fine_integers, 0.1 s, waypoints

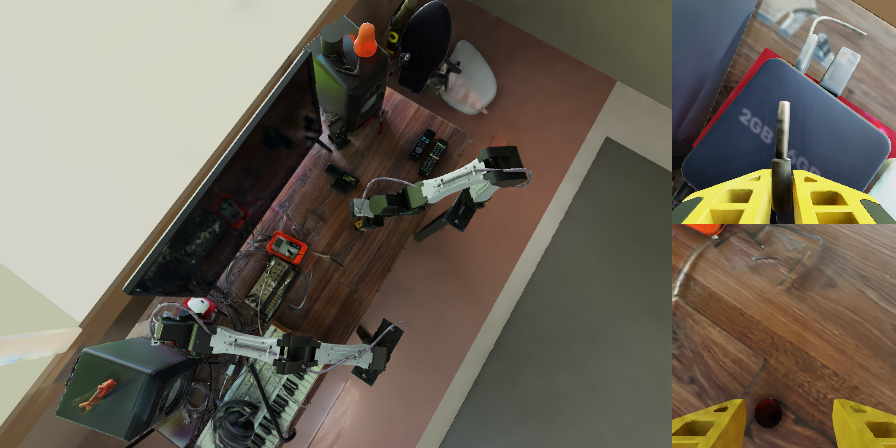R 301 -29 91, 53 40 -75, 58 -82 -3, 42. L 562 586 107, 45 34 -83, 59 -80 -1, 9. Camera 221 236 1251, 11 -17 -98, -83 -55 0
30086,-2873,9090,-26082,-8107,-9776,4160,56156,58590,10744,-26901,-8790,-8196,860

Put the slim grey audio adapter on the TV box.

29275,-1745,6511,-26319,-8063,-9637,4174,57168,59608,9476,-27078,-8568,-8328,0
